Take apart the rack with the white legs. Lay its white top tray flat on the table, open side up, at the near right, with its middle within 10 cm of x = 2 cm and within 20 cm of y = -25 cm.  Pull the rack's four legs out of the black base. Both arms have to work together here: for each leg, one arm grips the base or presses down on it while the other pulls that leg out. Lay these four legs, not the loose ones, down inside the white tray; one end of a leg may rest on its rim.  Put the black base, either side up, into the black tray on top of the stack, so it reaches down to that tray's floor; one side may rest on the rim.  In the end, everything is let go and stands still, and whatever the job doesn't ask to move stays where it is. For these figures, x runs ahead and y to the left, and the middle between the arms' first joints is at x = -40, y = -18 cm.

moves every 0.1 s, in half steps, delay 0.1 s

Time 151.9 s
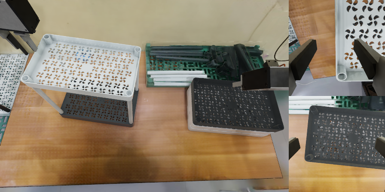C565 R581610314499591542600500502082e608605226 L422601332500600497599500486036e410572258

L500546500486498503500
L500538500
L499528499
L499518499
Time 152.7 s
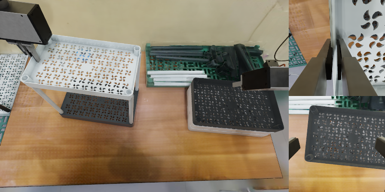C565 R581610314499591542600500502082e608605226 L422610332499599490599500487004e411571259

hold
hold
L500494500
L500486500
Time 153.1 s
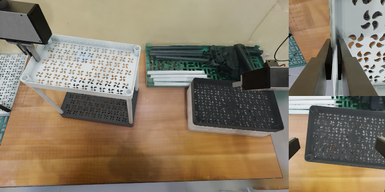C565 R581610314499591542600500502082e608605226 L422610332499599490599500487004e411570259

L500474500
L500464500
L500460503
L500458503
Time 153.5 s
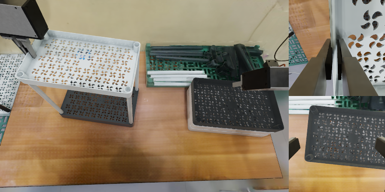C565 R581610314499591542600500502082e608605226 L422603332498599489599500486004e411568260

L501474501
L501494501
hold
hold
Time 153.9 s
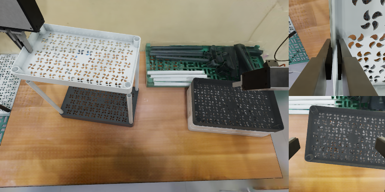C565 R581610314499591542600500502082e608605226 L422600332498599490599500486004e412567261

L508498486
L520498472
L542500443500496500497
L559498417500494500497
L567500409501494499497
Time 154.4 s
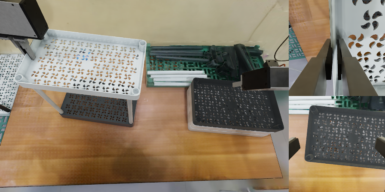C565 R581610314499591542600500502082e608605226 L430599320499599490599500490004e417575256

L570500406501494499497
R494506497501496501500 L570500403499496499497
R490510493506492503500 L571498402499496499497e542546457
R486518486510486504494 L573498403501494499497e539540457
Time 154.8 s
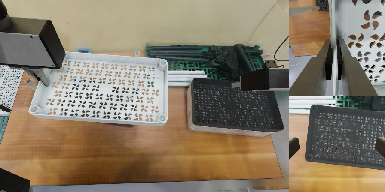C565 R580611313497590543600501505082e609607223 L444598299500599489600500495004e429586247

R479526482514480506494 L570498403500494500497
R476530476514478506494 L570498403500496500497
R476532473514476506500 L570498403501496499497
R474534475516476507495 L556524423500496497497e519536452
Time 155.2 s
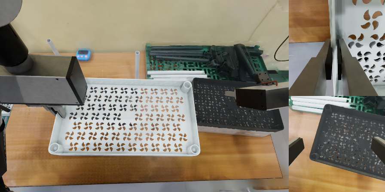C565 R574616309484584552597504523072e613612210 L459597277500600490600500500004e437594236

R476534473516476507500 L542550446499498499497e485540455
R477534475514476506495 L517584472
R477534475514478506495 L504612493
R474532475517476505494 L496620496
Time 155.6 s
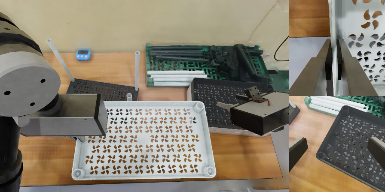C565 R568622305470575558591505541064e621616194 L465614271501600490600499502004e434602226

R476534473517476505495 L496620496e429536453
R479534473514476506495 L494620497e430528457
R476534473514476506500 L491620497
R477534475514478506495 L494620497
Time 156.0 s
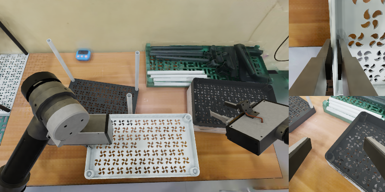C565 R561627300454565561581502558056e630616181 L465640272501600490600499501004e422609216

R477534475514478506495 L496620496
R486524483510484504500 L496620496
R493518487504490501500 L496620496
R497508494 L497582497
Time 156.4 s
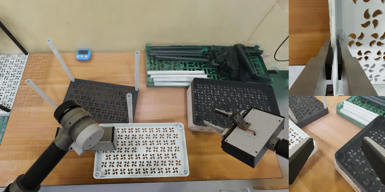C565 R558632296444558560573500568051e636615175 L465666272501600490600499502004e417612208

L497546494
L499532499
L499528499
L499520499
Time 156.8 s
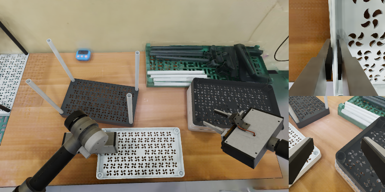C565 R558632296444558559573500569051e637615174 L465674272500599490600500502004e416613206

L499512499
L500506500
hold
hold
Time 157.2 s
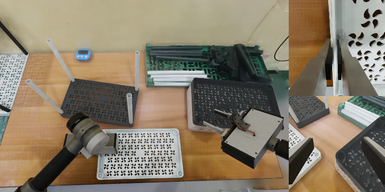C565 R558632296444558559573500569051e637615174 L464676272500599489600500502004e416613206

hold
L500500500500500500525
L500500500500500500525
L500500500500500500510
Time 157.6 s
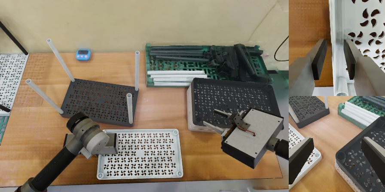C565 R558632296444558559573500569051e637615174 L464676272500599489600500501028e416613206

hold
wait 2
L500482500
L500464500
L500440514504504499500
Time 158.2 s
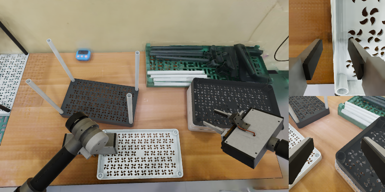C565 R558632296444558559573500569051e637615174 L464673271500599489600500501028e415613207

L499418527511506497500
R487500502 L496446569527520493490
R475502500501498501500 L495478608538532490490
R446504501503496506500 L487490619542534491490
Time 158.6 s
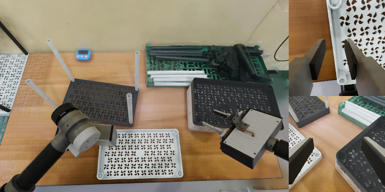C565 R556633296444558559572500569051e635615175 L464661286506600507599495486019e410611210

R425506502504496507500 L486494623545536491492
R414506499506494506500 L484498622545536491494
R411508499506494506500 L486500620544536490495
R409508501504494507500 L492520591528524494496
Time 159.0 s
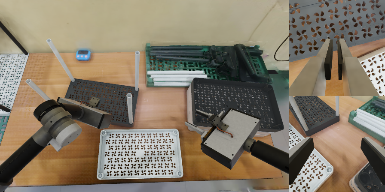C565 R538635296439553559570500572051e626617176 L464660314522590539590497456003e399609213

R411506499504494507500 L496540564516512498500e499496507
R411506499506494506495 L505544535508506500500e513502501
R409508501506492506495 L502544513
R409506501504492507500 L500532500
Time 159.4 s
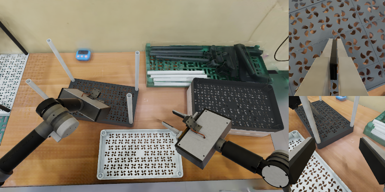C565 R519637297434547558566500575046e616618178 L463668323524586544587500451000e396608214

R411506499504494507500 L499520493
R418508504506496506500 L499512493
R428512511504496504500 L499508496
R445516516 L497506497
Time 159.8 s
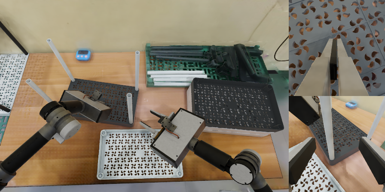C565 R502639298430543558564500577046e608618183 L463670323525586545587501451000e397608214

R459514519 L499502499
R466514520 L500502497
R469514523 L500504497
R478510517 L500504497
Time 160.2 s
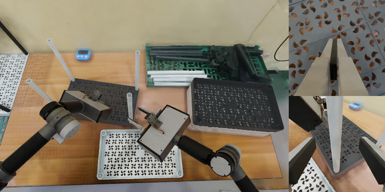C565 R494642302430542557563500577046e603617188 L463670323525586545587501451000e397608213

R485506510
R493502504
hold
hold
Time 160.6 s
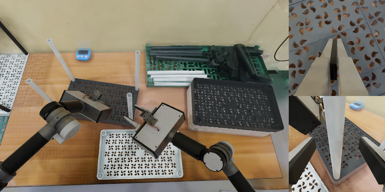C565 R493643304430542557563500577046e601617190 L463670323525586545587501451000e397608213

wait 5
R496500501500500500483
R492500503500500500483 L499504499
R494500500500500500467 L499504499
R499500499500500500470
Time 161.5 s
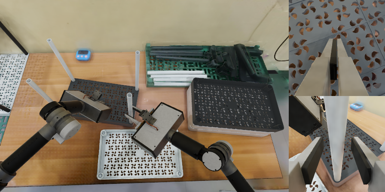C565 R492643304430542557563500577013e600616191 L463670323525586545587501452000e397608213

R500500500500500500487 L500502497
R500500500500500500487
R500500500500500500487 L500504497
R500492500 L500504497
R500486500
R500476500
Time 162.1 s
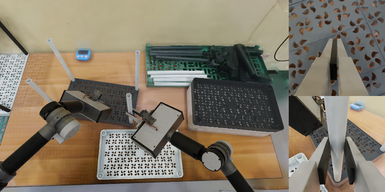C565 R491642304430543557563499578013e599616191 L463670323525586545587501452000e397608213

R500468500
R497462500
R497458500
R500474500
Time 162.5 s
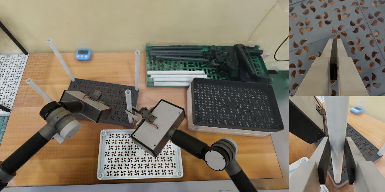C565 R491635303430543557563499578013e598616190 L463670323525586545587501452000e397608213

R501492501
hold
L500502497
hold
L499504499
L500504497
hold
R500500494493506504490 L499490496
R501500487486514506490 L497478494
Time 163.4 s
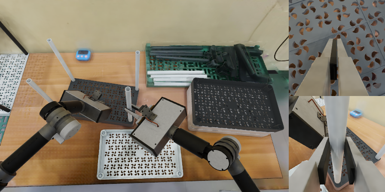C565 R491634303430543558564502576013e594615187 L463670322524586544587501451000e396608213

R504500473472528512490 L497454492501502499500
R507496462461538517490e416478415 L494436489
R505496455456542519490e413468417 L481442459507512493514
R507496453456544519490 L471452430514524489508
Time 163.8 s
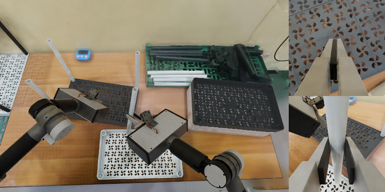C565 R493634296442552562580527553013e579611173 L462658318530584546585499447009e388607208

R505498452455546520490 L459466407517528489504
R505500452451548522490e439462457 L457472399517530486506
R504506453451548522490e493496499 L443478407515526487510
R508510457455546517490 L433478423515522487508
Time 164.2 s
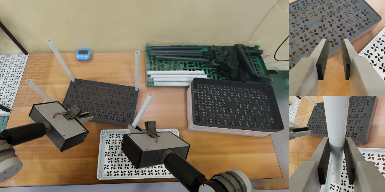C565 R495635286455567559585553505013e565603163 L453650298548573548571499430020e365600191

R507514459455544517490 L416480449515512487513
R505516463458542517490e509510525 L401480467514504489511
R505520466459542516490e512512528 L394480483511500489514
R507526467459542516490 L390480495511498489512
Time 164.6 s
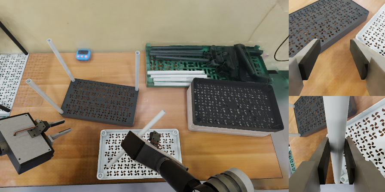C565 R497639277463580546570557457013e565604166 L435644291559560553567500426042e342579181

R508530466458542517490 L403480514511496489508
R507532465456544519490e507506524 L418482526510494490506
R507536465455544517490e510508524 L442480544508494494500e459364614
R508538466456544516490 L461478560507496496500
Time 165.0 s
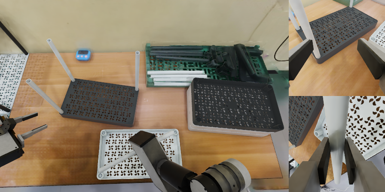C565 R498646268464589529542543420013e565604170 L418640297561551561571500429050e327554191

R508538469461540515490 L479478553507498496500
R504538470462536516490e507504507 L490488530504500499500e504510501
R504548473466534514490e516510507 L494494514e503518486
R510560476469532512490
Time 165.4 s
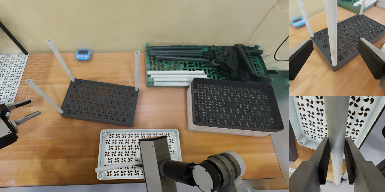C565 R499655262459590514511520403013e566605171 L415636305562546564572501430050e326547199

R507574484482518507490
R501584493494506503490e545524514
R501564496e555530523
R508544500
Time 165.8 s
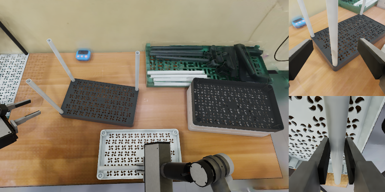C565 R501672259458590509502510401013e571608172 L415636304562547563572500430050e326548198

R503524503 Le501510490
R500514500e534516522 Le501512490
R499506499e533516521
R506504503
